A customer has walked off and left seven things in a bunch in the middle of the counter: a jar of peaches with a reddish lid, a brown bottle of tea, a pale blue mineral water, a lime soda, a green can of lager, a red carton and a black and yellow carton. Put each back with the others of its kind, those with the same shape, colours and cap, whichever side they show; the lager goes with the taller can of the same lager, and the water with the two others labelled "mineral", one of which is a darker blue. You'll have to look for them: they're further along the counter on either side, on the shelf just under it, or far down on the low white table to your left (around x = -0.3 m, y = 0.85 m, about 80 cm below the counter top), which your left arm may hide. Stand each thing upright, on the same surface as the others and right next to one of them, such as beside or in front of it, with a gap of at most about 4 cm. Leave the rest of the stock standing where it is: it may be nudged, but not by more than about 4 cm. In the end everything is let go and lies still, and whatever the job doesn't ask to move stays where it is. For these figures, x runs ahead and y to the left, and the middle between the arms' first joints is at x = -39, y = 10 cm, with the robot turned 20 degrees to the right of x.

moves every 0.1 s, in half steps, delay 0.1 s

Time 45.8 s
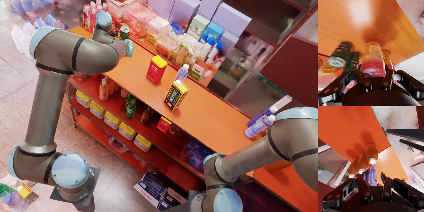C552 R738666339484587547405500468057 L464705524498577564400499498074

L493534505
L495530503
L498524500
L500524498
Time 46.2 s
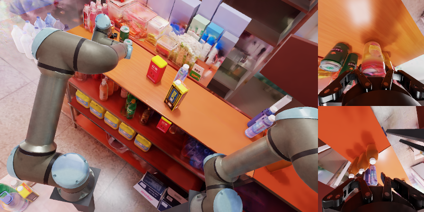C552 R738666339484587547405500468057 L463710525498577564400499498074

L500516498500500500514
L500512498500500500513
L500508498498500500513
L499510496498500500509
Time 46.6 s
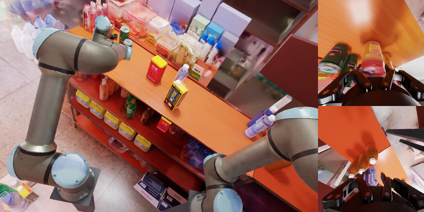C552 R738666339484587547405500468057 L463710525498576565400499498088

L499510496
L500508498
L500508498
L500508498
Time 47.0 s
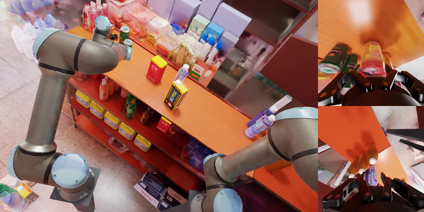C552 R738666339484587547405500468057 L463711525498577564400499498087

hold
hold
hold
hold
R486502511500500500512 L501486494
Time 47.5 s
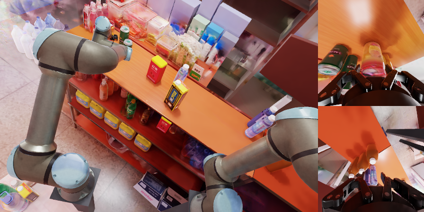C552 R738666339484587547405500468057 L463712524498577564400499498087

R473502520500500500512 L500470488
R445502542500500500511 L500442482
R429500555 L502424481
R403500577 L503402483
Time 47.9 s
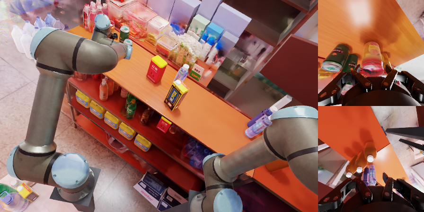C552 R730667345484587547405500468069 L463704522498577564400499498087

R391500585 L503392485
R378500592 L502404491
R378500592500502500500 L503424495
R378498592500504500500 L502460498
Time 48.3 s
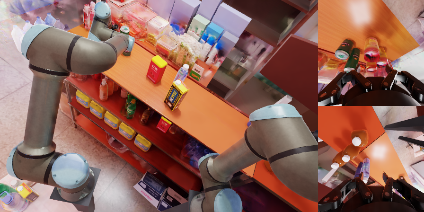C552 R710667360484587547405500469069 L463689520498577564400499498087

R378496592 L502476500
R377496590500504500500 L500492500
R378498592 L500492502
R378498592500506500500 L500494500
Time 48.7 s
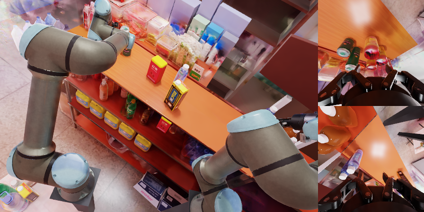C552 R688666377486587548404500471069 L463687520498577564400499498087

R378498592 L500494500
R377498590500506500500 L500496500
R377498590
R377498590500504500500
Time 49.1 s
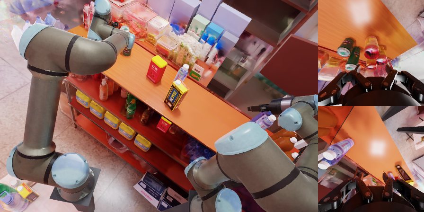C552 R666666393487587548403500474069 L463686520498577564400499498087

R377498590500504500500
R377500590
R377498590500504500500
R380498592500504500500
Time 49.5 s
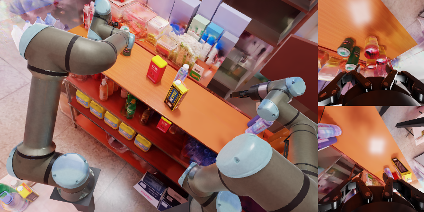C552 R644665409488587548403500476069 L463686520498577564400499498087

R378498592500506500500
R378498592
R378498592500504500500
R380500593500504500500
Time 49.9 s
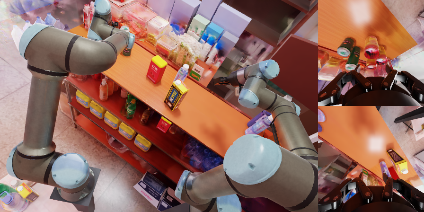C552 R622665426490587549402500479069 L463686520498577564400499498087

R378502594
R382506591500504500500
R384508591
R404516579500504500500
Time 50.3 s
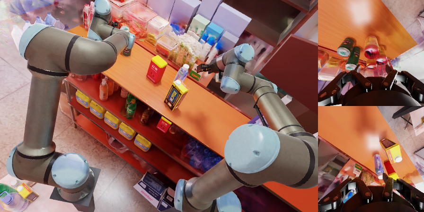C552 R601665442491587549402500482069 L463686520498577564400499498087

R420520569
R451528549
R467530539
R486522521
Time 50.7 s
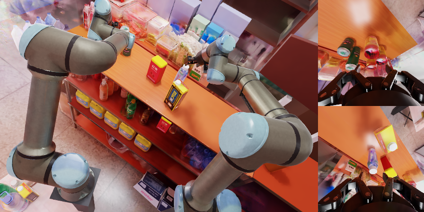C552 R590670453492587549401500483069 L463686520498577564400499498087

R494508509
R498500502
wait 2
R497512507
R494524511
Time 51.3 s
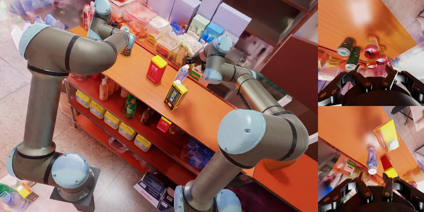C552 R589671454492587549401500483069 L463686520498577564400499498087

R494536520
R494538522
R496538521
R495530517
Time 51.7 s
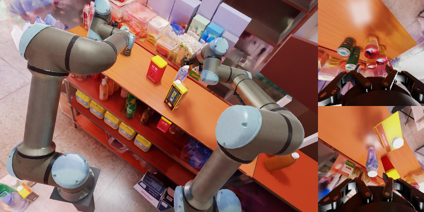C552 R588677458492587549401500483069 L463686520498577564400499498087

R497524515500502500460
R496520513500502500460
R498510509500502500460
R498502502500500500460
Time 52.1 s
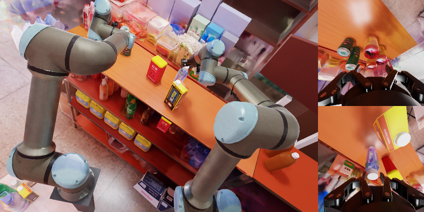C552 R588681460492587549401500484038 L463686520498577564400499498087

R498498500500500500462
R498498500500500500463
R498498500500500500463
hold
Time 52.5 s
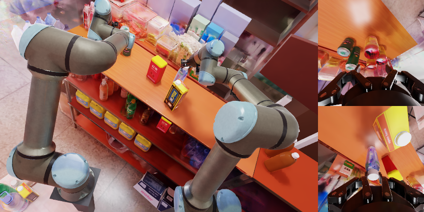C552 R588681460492587549401500484038 L463686520498577564400499498087

R500484500
R500470500
R506450499
R509438496
R535438483
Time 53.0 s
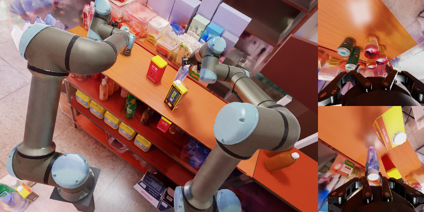C552 R588675459492587548401500484038 L463686520498577564400499498087

R558446472
R596462452
R615472442
R635482430
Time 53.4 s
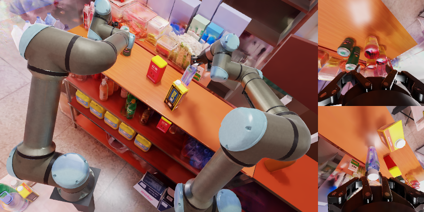C552 R603667452492587549401500484038 L463686520498577564400499498087

R637484430502502500490
R640490427
R639490429
R639490429500502500490
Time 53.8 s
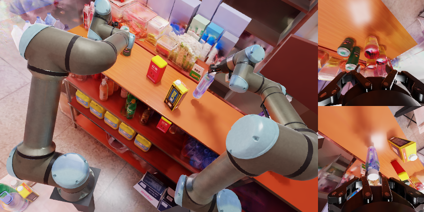C552 R628665440493587549401500485038 L463686520498577564400499498087

R639492429
R638492427
R638494427500502500490
R638494427
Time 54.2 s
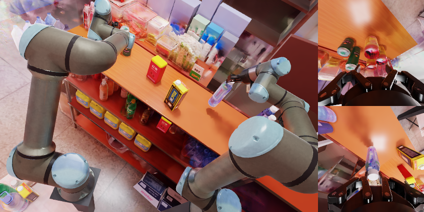C552 R653664427493587549401500486038 L463686520498577564400499498087

R639496429
R637498430500502500490
R635500430
R620504439
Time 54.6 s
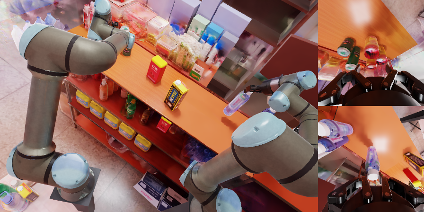C552 R677664414493587549401500487038 L463686520498577564400499498087

R605510446
R578524460
R563530467
R539534480
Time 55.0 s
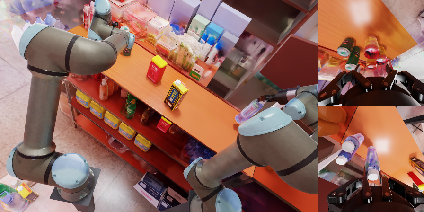C552 R693667406494587549401500487038 L463686520498577564400499498087

R527536484
R511524494
R505512497
hold
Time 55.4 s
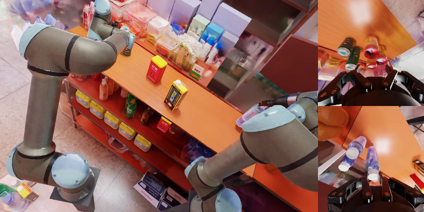C552 R697672404494587549401500487038 L463686520498577564400499498087

hold
R507512495
R514524489
R518534488
R515534491
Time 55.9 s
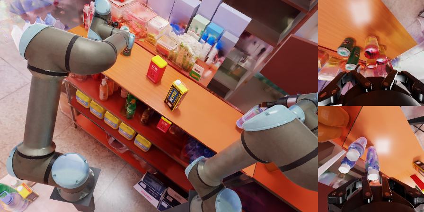C552 R699675403494587549401500487038 L463686520498577564400499498087

R507532495
R503528495
R502520498
R502516500
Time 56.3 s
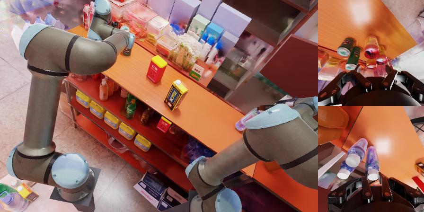C552 R700680402494587549401500487038 L463686520498577564400499498087

R502510500500502500526
R500506500500502500526
R500502500500502500526
R498502498500500500519
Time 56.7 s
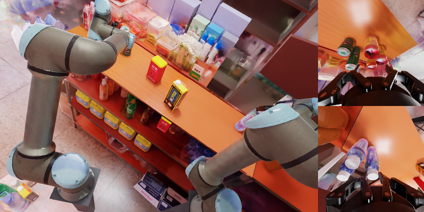C552 R700681402494587549401500488057 L463686520498577564400499498087

R498502498500500500506
hold
hold
hold
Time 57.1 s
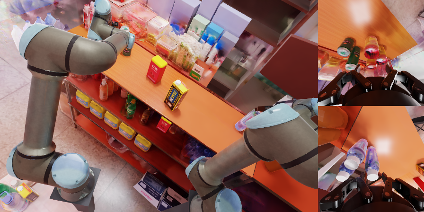C552 R700681402494587549401500488064 L463686520498577564400499498087

R501486496 L514498489
R501474494 L528498478
R502452491 L558494454498498498500
R502438491 L578494440
R504420491 L604490418494494499500
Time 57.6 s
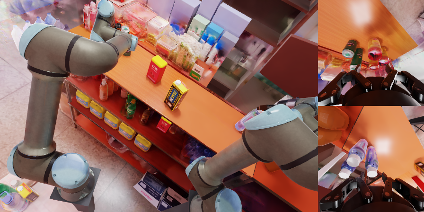C552 R700674401494587549401500488064 L472685513498577563400500497087

R503414493 L614490410492490500500
R503424495 L623486402488484500500
R502442498 L623486402487482498500
R502470498 L623484400485478499500
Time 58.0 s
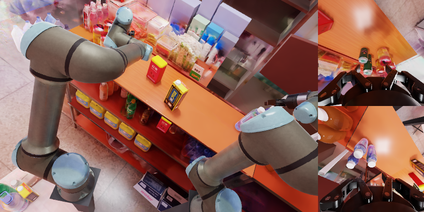C552 R700661400494587549401500488064 L493683496493581558401499489087

R502486500 L623484400485478497500
L623484400483476497500
L623486400483478495500
L625484401483476495500
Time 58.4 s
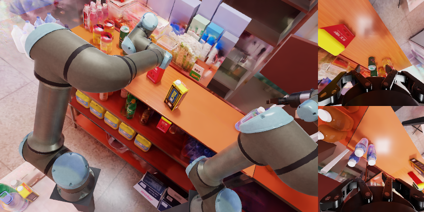C552 R700660400494587549401500488064 L515680478487587547403499474087

L625482401485476495500
L625480401485476495500
L623482402484476493500
L625482401484476491500
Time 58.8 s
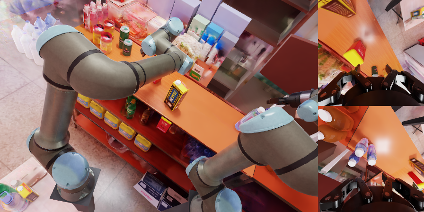C552 R700659400494587549401500488064 L538677460483592536408499460087

L625484401484476491500
L627488399484476491500
L625490401484476491500
L623492404484476491500
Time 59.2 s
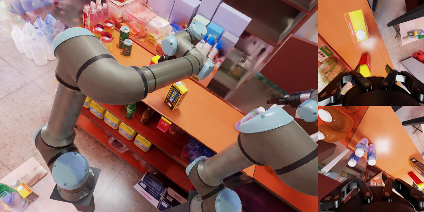C552 R700659400494587549401500488064 L560674442485596524415500447087

L620496407484476491500
L600506421488480492500
L583516434491484494500
L548530464495490497500
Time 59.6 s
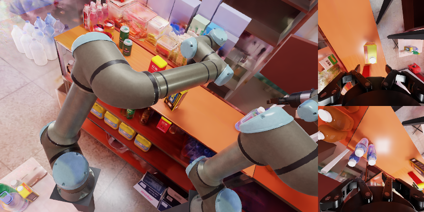C552 R700659400494587549401500488064 L579674427487598515423500436087

L529536480495494497500
L509528494
L505516497
L502506500
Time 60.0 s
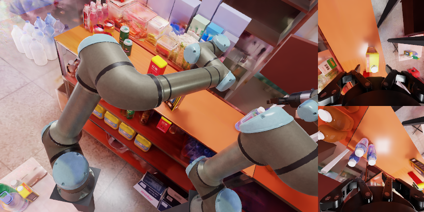C552 R700659400494587549401500488064 L583678424488599513425500434087

L500504500
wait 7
L498518500
L496534501500502500500
L493552504
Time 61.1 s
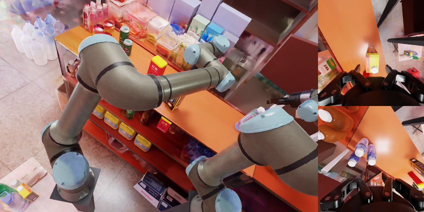C552 R700659400494587549401500488064 L582681424488599513424499434087

L491558508
L492556510
L493546507
L495534505500500500460
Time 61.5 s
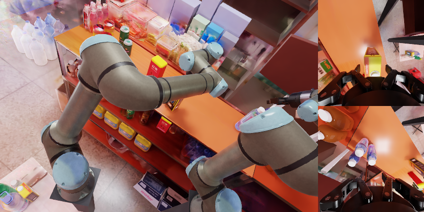C552 R700659400494587549401500488064 L581691425488599513424499435087

L495528503500500500460
L496514503500500500460
L498502502500502502460
L498498500500500502460
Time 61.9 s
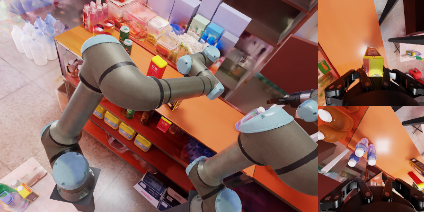C552 R700659400494587549401500488064 L581694426489599513424500435050

L496498501500500502460
L498498500500500500460
L498498500500500500460
hold
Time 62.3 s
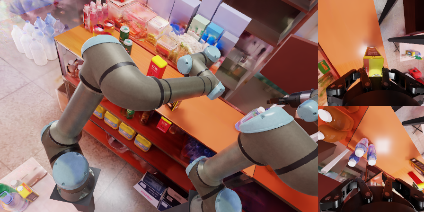C552 R700659400494587549401500488064 L581694426488598513424499435050

L498484500
L498470500
L494452499
L489442498502502498490
L455446489502506498490
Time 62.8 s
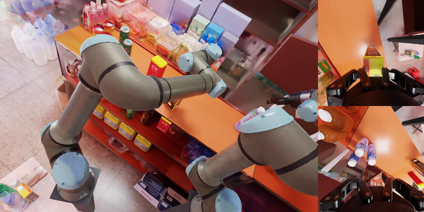C552 R700659400494587549401500488064 L579689425487598512424498435050

L428450478502510498490
L385464466500514500490
L370472461500516498490
L349490459500520500490
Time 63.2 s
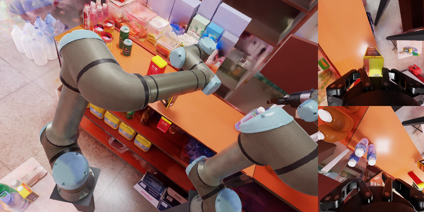C552 R700659400494587549401500488064 L562682420488598513419498441050

L351496461502520498490
L350510463502520500490
L350518465502520498490
L352536466500522498490
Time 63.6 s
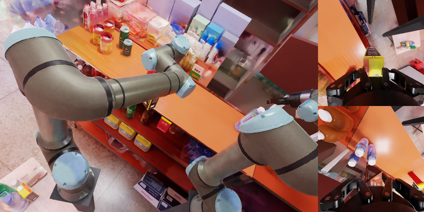C552 R700659400494587549401500488064 L534684412490598515412498452050

L355544470500522498490
L360558475500522500490
L363566481502522500490
L370580483502522500490
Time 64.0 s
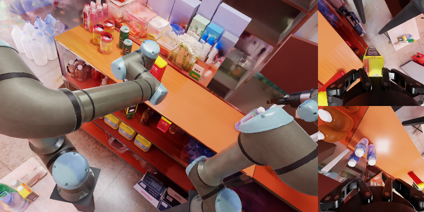C552 R700659400494587549401500488064 L508695407492599515406498465050

L374588484502522498490
L383596485502522498490
L383600487502522498490
L391608487500522500490
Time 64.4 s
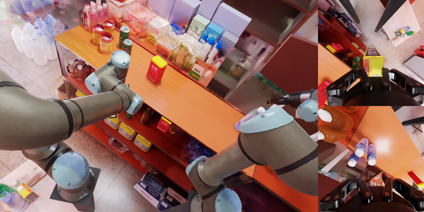C552 R700659400494587549401500488064 L486712404496599517402499478050

L393612487500522500490
L399618484500522500490
L399618484502520500490
L404622480500520500490
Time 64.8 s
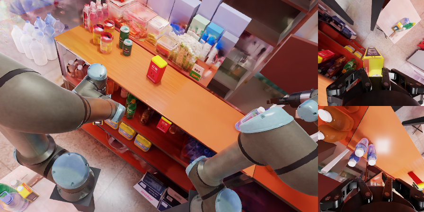C552 R700659400494587549401500488064 L467734401498599517400499491050

L406622478500520500490
L411626473500520500490
L412626471500520500490
L416628466500520500490
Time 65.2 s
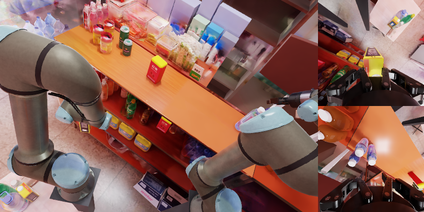C552 R700659400494587549401500488064 L450757396500599517400499504050

L417626464500520500490
L420628457500518500490
L422628455500518500490
L422628448500516500490
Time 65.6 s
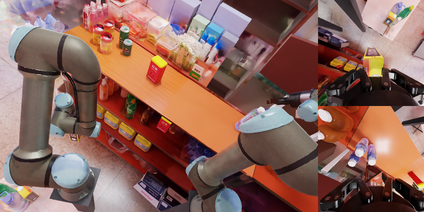C552 R700659400494587549401500488064 L436780389502599516401499515050

L426626446502516500490
L427626441502516500490
L429626439502518500490
L430624435500516500490
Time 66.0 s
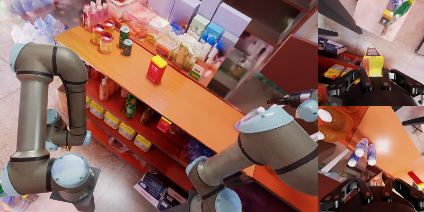C552 R700659400494587549401500488064 L422803378504599516403499526050

L433624432500516500490
L435624429500514500490
L435624429500516500490
L434622428500514500490
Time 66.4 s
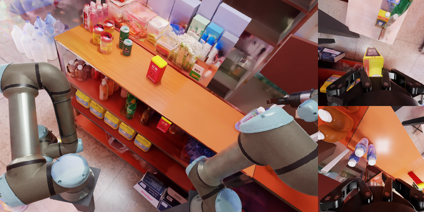C552 R700659400494587549401500488064 L410826365505599515406500535050

L436622427500516500490
L436624425502514500490
L438624425502514500490
L438624425500514500490
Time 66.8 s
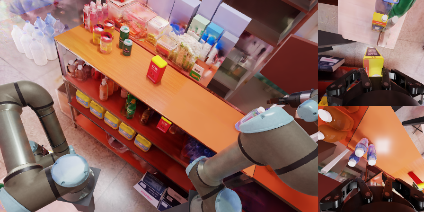C552 R700659400494587549401500488064 L399848351507599515410499543050

L440622424500514500490
L448612433500512500490
L455600440500510500490
L467578456500508500490
